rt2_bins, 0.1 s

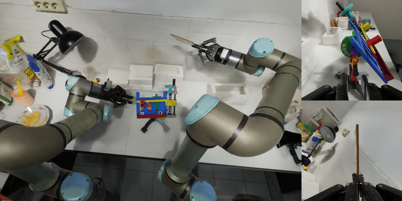R 639 -229 472, 48 88 -4, 63 -31 72, 5. L 444 93 241, 9 -86 -50, -100 -10 -1, 27. Camera -96 -38 1053, 56 2 -83, 6 -100 2

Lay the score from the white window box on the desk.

0 121 142 126 127 142 142 255 128 128 128 128 128 128 176
